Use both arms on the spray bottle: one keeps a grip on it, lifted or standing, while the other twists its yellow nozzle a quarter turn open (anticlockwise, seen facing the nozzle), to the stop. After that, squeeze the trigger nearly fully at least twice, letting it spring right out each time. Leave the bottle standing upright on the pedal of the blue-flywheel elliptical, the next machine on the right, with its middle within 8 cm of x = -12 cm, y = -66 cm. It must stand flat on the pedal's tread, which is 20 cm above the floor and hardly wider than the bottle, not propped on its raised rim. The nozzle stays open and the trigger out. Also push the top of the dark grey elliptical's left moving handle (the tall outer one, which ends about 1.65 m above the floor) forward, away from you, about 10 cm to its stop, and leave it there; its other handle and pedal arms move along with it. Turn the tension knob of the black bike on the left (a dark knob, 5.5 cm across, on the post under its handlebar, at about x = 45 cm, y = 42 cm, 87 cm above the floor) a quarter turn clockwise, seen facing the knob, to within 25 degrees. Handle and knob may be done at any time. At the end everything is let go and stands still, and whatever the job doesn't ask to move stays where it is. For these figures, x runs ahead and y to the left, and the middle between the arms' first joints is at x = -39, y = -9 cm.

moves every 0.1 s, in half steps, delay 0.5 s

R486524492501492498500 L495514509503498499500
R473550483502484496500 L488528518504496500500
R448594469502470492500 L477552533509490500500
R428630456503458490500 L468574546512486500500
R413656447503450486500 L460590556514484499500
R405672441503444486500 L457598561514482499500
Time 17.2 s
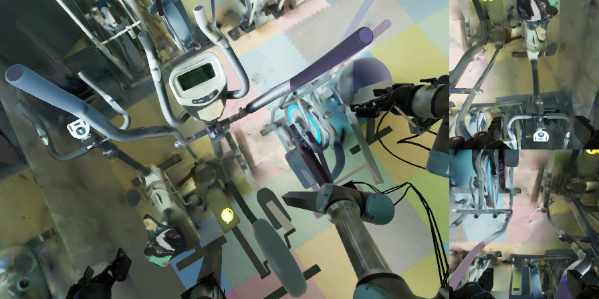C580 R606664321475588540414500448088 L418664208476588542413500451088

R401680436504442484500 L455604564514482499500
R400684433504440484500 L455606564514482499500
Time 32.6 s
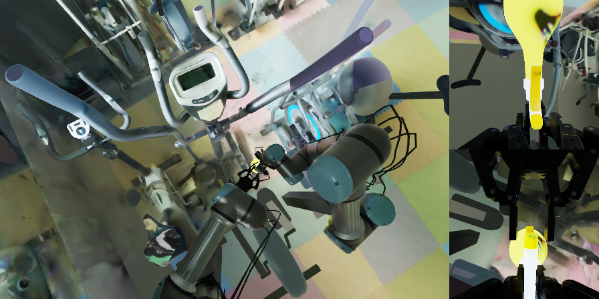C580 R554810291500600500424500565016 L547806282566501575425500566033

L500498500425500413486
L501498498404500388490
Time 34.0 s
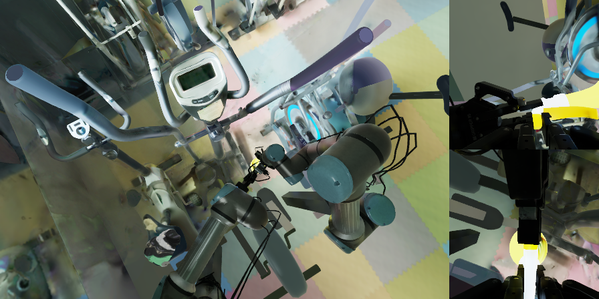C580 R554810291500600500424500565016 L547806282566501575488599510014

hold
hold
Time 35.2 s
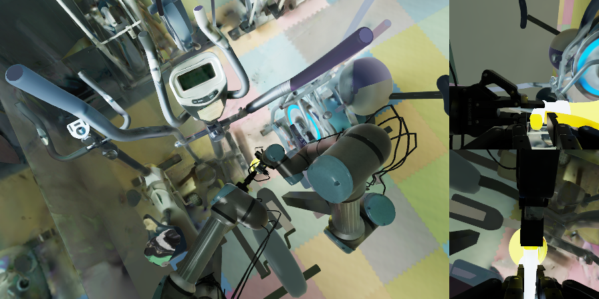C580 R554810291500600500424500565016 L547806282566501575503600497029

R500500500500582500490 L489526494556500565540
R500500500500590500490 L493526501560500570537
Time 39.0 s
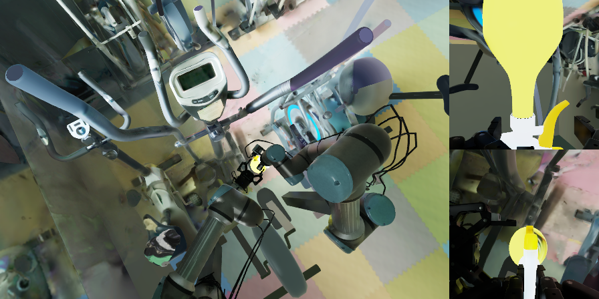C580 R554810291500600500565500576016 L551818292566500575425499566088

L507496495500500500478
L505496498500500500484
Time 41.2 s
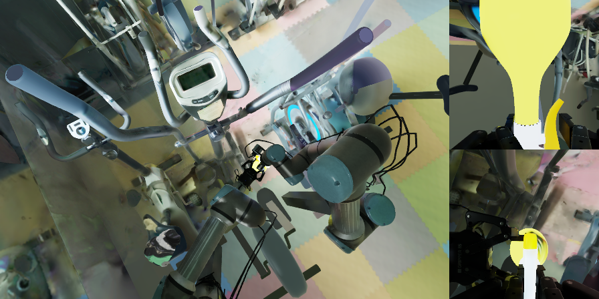C580 R554810291500600500565500576016 L555817295566501575425500566057

hold
L501498503500500500531
L499498506500500500531
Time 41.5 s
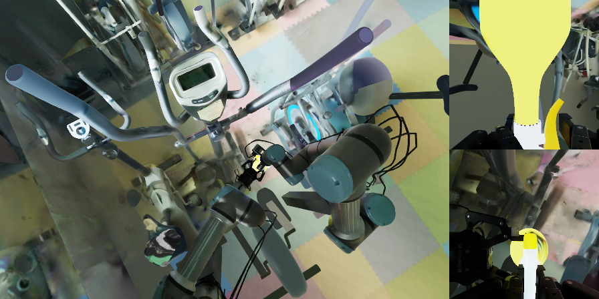C580 R554810291500600500565500576016 L555817295566501576424500566057

L496498507500500500531
L492498510500500500531
R513502514 L474498486500500500528
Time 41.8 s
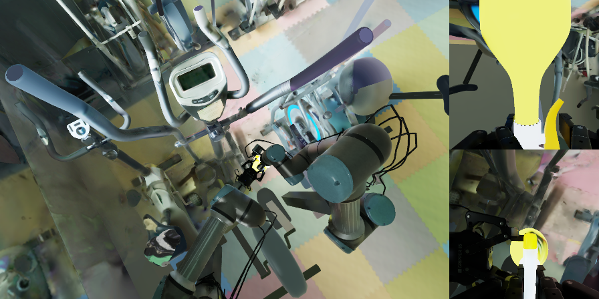C580 R554810291500600500565500576016 L555817295565500576424499565057

R527502531 L453502461500500500512
R552506554 L415492426
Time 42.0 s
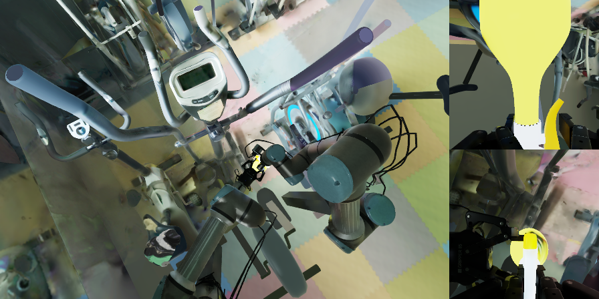C580 R554810291500600500565500576016 L555817295565500576424499565057

R574510573 L384480400500498500500
R594524575500504500490 L357448407500490500500
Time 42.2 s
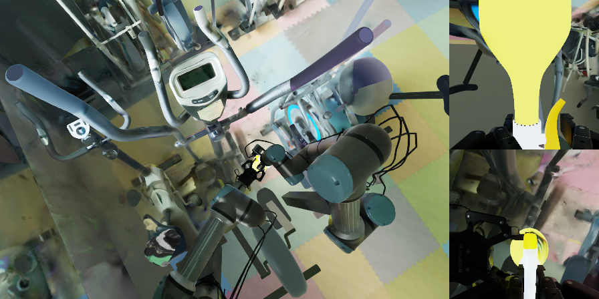C580 R554810291500600500565500576016 L555817295566500576424499566068

R606538572500506500490 L340418425500480500500
R614558554500510500490 L334388449500474500500
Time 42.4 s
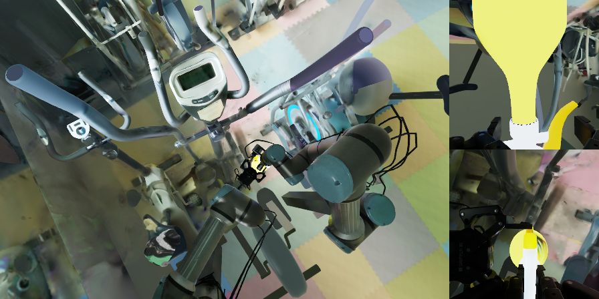C580 R554810291500600500565500576016 L554817295566500575425499566088

R616574539500512500490 L330368468500470500500
R617586524500514500490 L331356480498468499500
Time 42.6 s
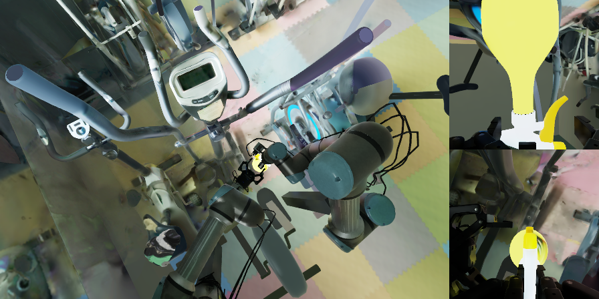C580 R557810294500600500565500576016 L550817291566500575425499566088

R618592515500514500490 L331348487498468499500
R616594509500514500490 L335342489498468499500
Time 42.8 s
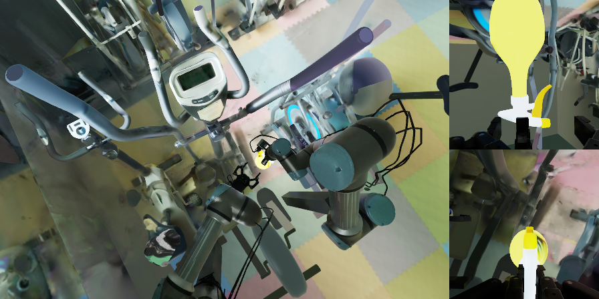C580 R562811299500600500565500576016 L542814285565500576424499565088

R615596506500514500490 L337340490500470500500
R615596506498516499490 L341336490500474500500
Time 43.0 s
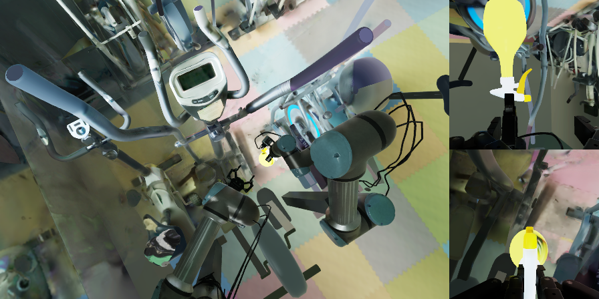C580 R569814302499600500567500575016 L532808281561500579421499561088

R616598505498516499490 L343334491500478500500
R614598504498516499490 L347330491500480500500
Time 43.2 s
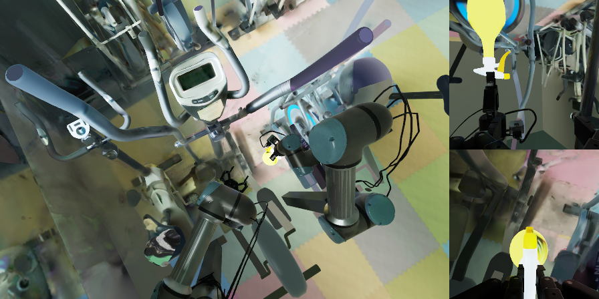C580 R576819304499600500569500573016 L522799280555500583417500555088

R614598504501516498490 L350328490500482500500
R615598506501514498490 L354326491499484502500
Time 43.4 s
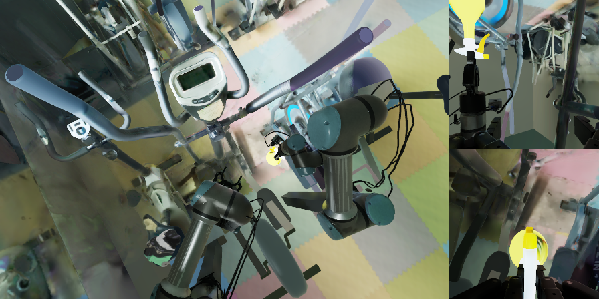C580 R583825305499600500571500571016 L512790280550500587413500550088

R615598506501514498490 L357324490499486502500
R615598506500514500490 L362322490499486502500
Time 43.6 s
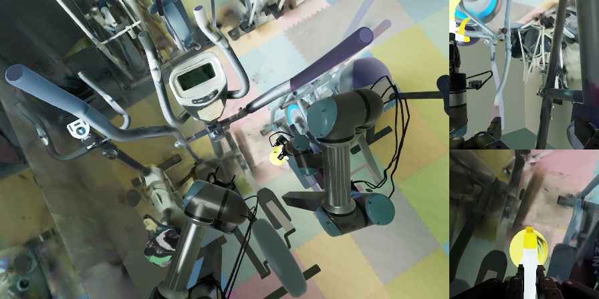C580 R589831306499600500573500568016 L502780279545500590410500545088

R615598506500516500490 L363320491500486500500
R615598506500516500490 L364320489500486500500
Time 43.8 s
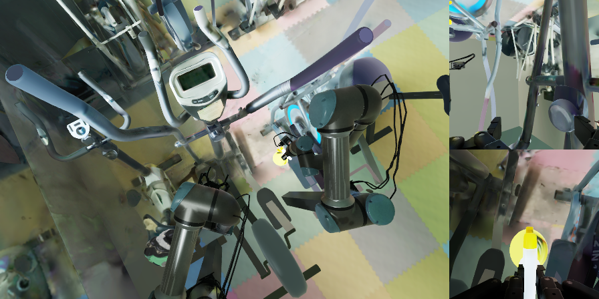C580 R596837306500600499575501566016 L493770279541500591409500541088

R613600505500516500490 L366318490500486500500
R611604506500516500490 L366318490498486499500
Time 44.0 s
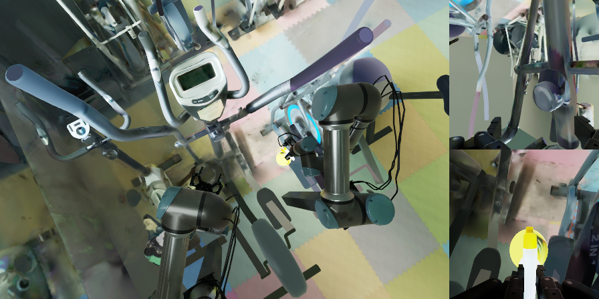C580 R603842306500600500578500563016 L485759278538500593407500538088

R607606504500516500490 L366318490498486499500
R600612505500514500490 L366318490498486499500
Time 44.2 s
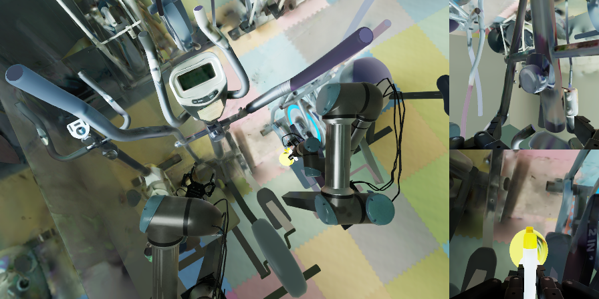C580 R610848307500600500579500561016 L476748278535500594406500535088

R594618504500514500490 L366318490500486500500
R585624503500510500490 L367318488500486500500
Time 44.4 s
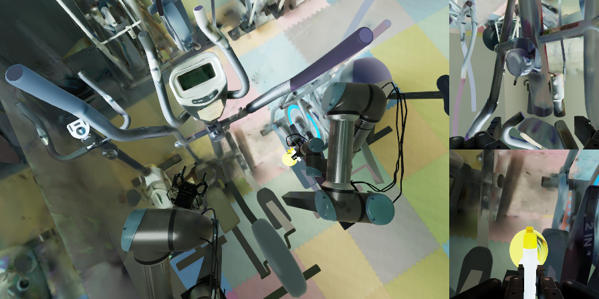C580 R617854307500600500581500558016 L468737278532500595405500532088

R579628502500506500490 L366316490500486500500
R568634501 L366314490500486500500
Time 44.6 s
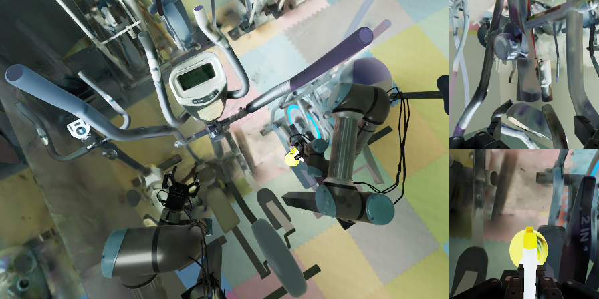C580 R624860308500600500583500555016 L460726277529500596404500529088

R560638499 L366314490500484500500
R549634498 L366314490500484500500
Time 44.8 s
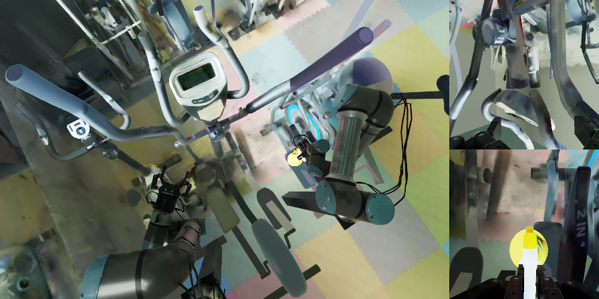C580 R630867308500600499585501553016 L452715277527500596404500527088

R542626498 L366314490500484500500
R530606499 L370312495500486500500
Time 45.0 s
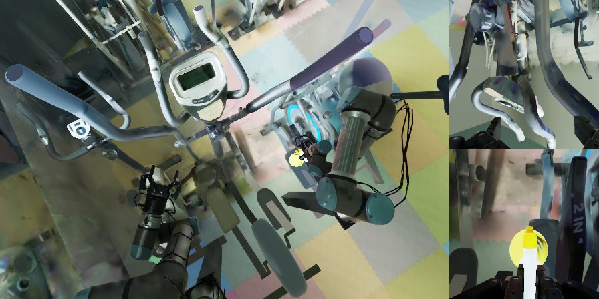C580 R635874308500600499586501550016 L444704277524500597403500524088

R523586499 L375310499498486499500
R514558499 L385304510498486499500
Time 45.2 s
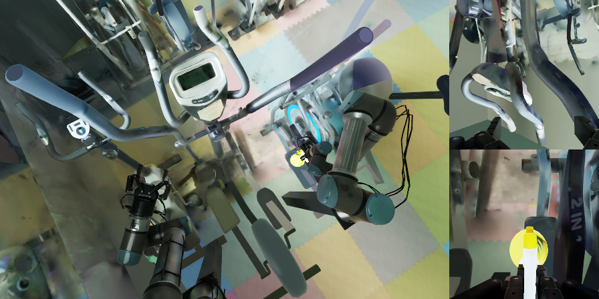C580 R640882309500600500587500550016 L436693276521500598402500521088

R510536499 L395300520498486499500
R505520498 L414294535500488500500
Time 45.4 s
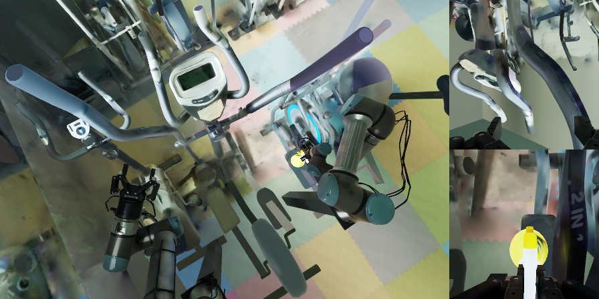C580 R643890309500600500587501550016 L428681276518500598402500518088

R503510499 L430292548500492500500
R503506499 L449304559
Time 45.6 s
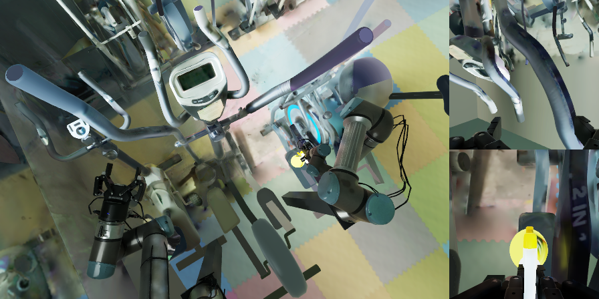C580 R645897308500600500587501550016 L421670276515500599401500515088

L464316565
L477350558
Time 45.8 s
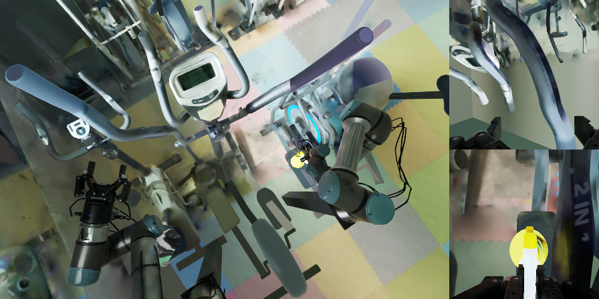C580 R646901308500600500587501550016 L413659276512500599401500512088

L487378552
L494420536
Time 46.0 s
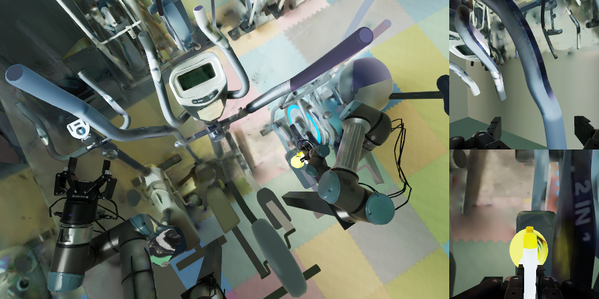C580 R646903308500600500587501550016 L408646278509500600400500509088

L495452525
L497476514
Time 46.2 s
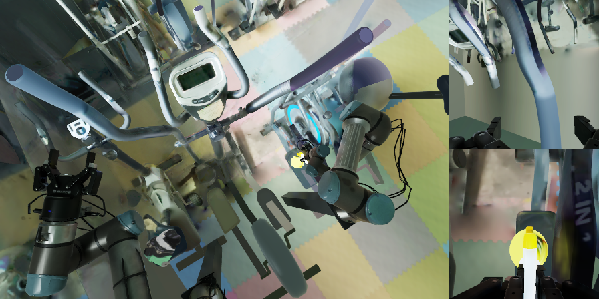C580 R646903308500600500587501550016 L405634282508500600400500508088

L498490508
L497498505
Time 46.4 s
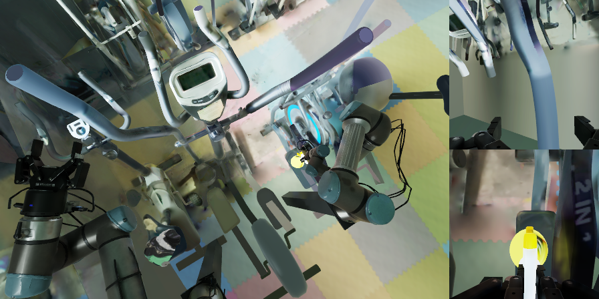C580 R646903308500600500587501550016 L403624285508500600400500508088

L498502504
L498502504
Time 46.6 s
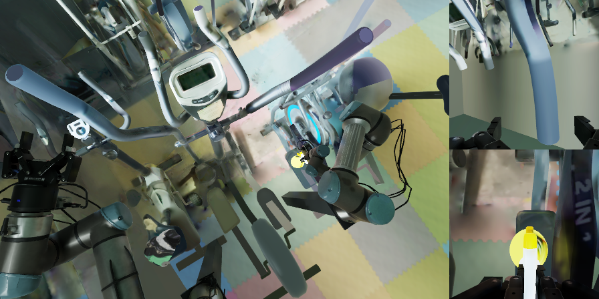C580 R646903308500600500587501550016 L403618288508499600400500508088

hold
hold
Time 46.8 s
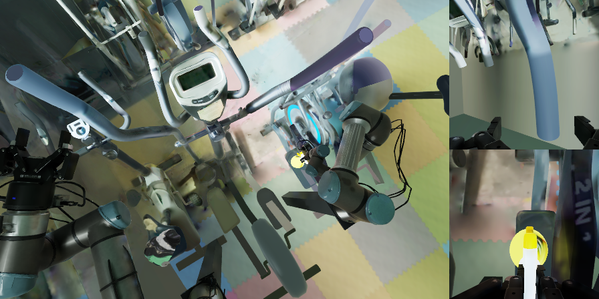C580 R646903308500600499587501550016 L403616289508499600400500508088

hold
hold
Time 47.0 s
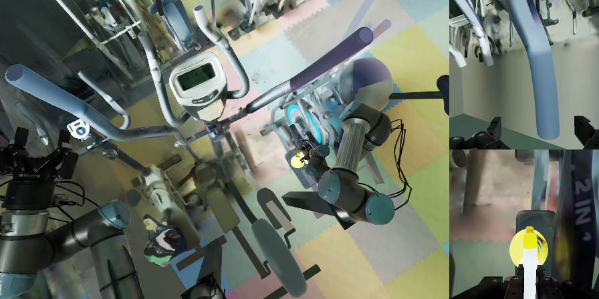C580 R646903308500600499587501550016 L403616289508500600400500508088

hold
R503508504 L493500521
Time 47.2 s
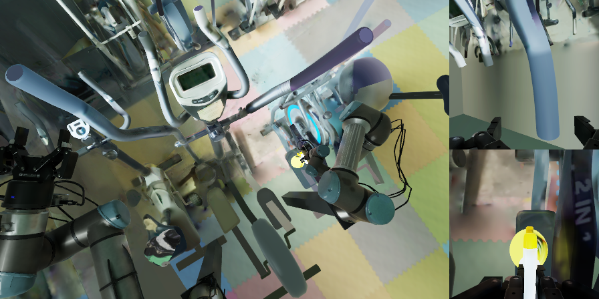C580 R646903308500600499587501550016 L403616289508500600400500508088

R505516507501500498490 L487500545
R508532514 L475500578
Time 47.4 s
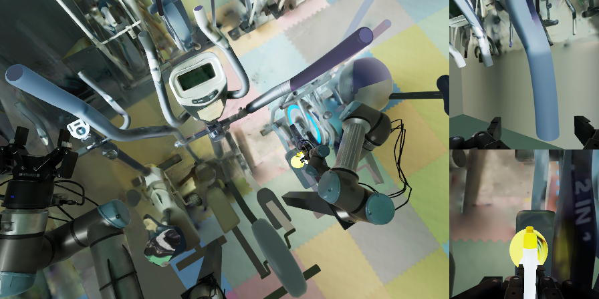C580 R646903308500600499587501550016 L402616289508500600400500508088

R511546517504500497490 L468500603
R510550515 L467500610
R507548513 L468500608
R505542507 L475500591
R503536504 L479500575
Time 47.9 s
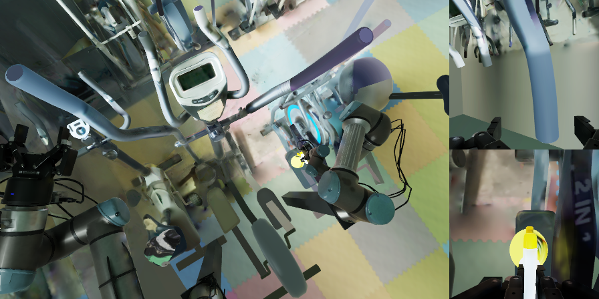C580 R647904309500600500587500550016 L402616292508500600400500508088

R501528503 L485500551
R502522501 L490500535
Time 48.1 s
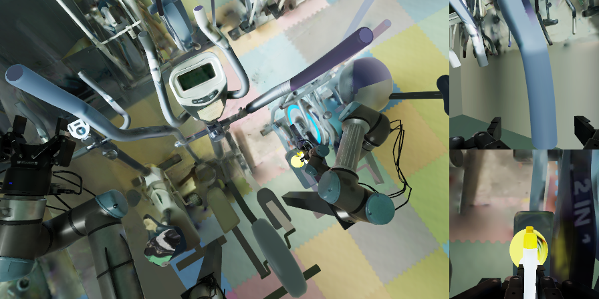C580 R647906310500600500587500550016 L400616297508500600400500508088

R500514500 L493500521
R500510500 L496500511
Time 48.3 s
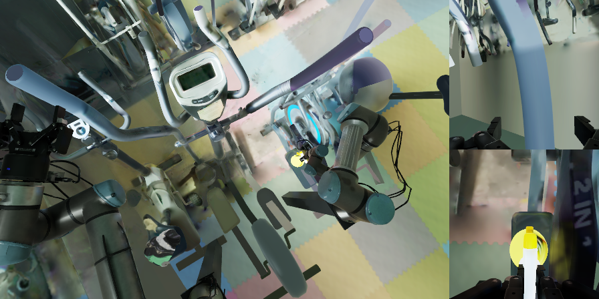C580 R648909311501600501587499550016 L398616304508500600400500508088

R500506500 L497500505
R500504500
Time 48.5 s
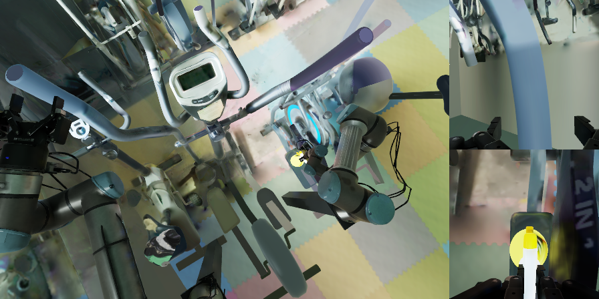C580 R648911311501600501587499550016 L397616309508500600400500508088

hold
hold
